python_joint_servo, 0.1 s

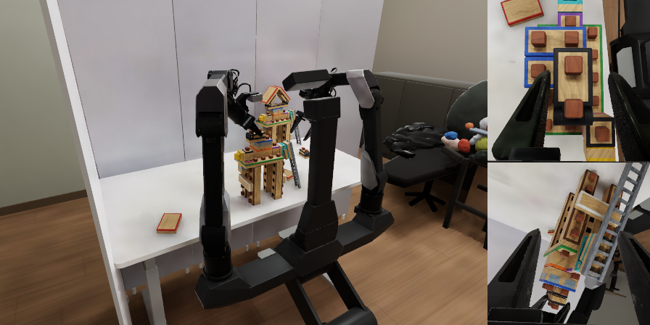R joints 12 100 -93 67 32 84, 277 -182 209, 7 56 -82, -92 -28 -27, 62. L joints -35 102 -110 69 -36 50, 222 63 275, -6 -70 -71, -100 8 1, 50. Camera -638 602 613, 79 -45 -41, -49 -87 0
right.servo_j([0.216, 1.753, -1.626, 1.178, 0.556, 1.469])
right.gripper.move(0.062)
left.servo_j([-0.614, 1.781, -1.915, 1.210, -0.621, 0.881])
left.gripper.move(0.050)

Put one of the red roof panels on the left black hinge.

right.servo_j([0.175, 1.806, -1.650, 1.170, 0.454, 1.316])
right.gripper.move(0.063)
left.servo_j([-0.516, 1.699, -1.846, 1.212, -0.644, 0.907])
left.gripper.move(0.064)
